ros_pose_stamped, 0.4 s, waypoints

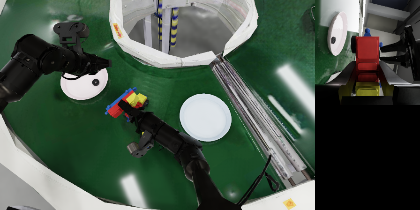R 409 67 149, 37 92 -8, -17 15 97, 31. L 487 183 190, 49 2 -87, -22 97 -10, 27. Camera 168 -115 748, 41 13 -90, 27 -96 -1
right_pose: {position: {x: 0.4091, y: 0.0672, z: 0.1489}, orientation: {x: 0.060, y: 0.732, z: 0.648, w: 0.201}}
right_gripper: {position: 0.0312}
left_pose: {position: {x: 0.4870, y: 0.1826, z: 0.1903}, orientation: {x: -0.118, y: 0.960, z: -0.021, w: 0.252}}
left_gripper: {position: 0.0269}

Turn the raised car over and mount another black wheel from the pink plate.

right_pose: {position: {x: 0.4091, y: 0.0672, z: 0.1489}, orientation: {x: 0.060, y: 0.732, z: 0.648, w: 0.202}}
right_gripper: {position: 0.0000}
left_pose: {position: {x: 0.4335, y: 0.0681, z: 0.2296}, orientation: {x: 0.039, y: 0.955, z: -0.087, w: 0.281}}
left_gripper: {position: 0.0000}
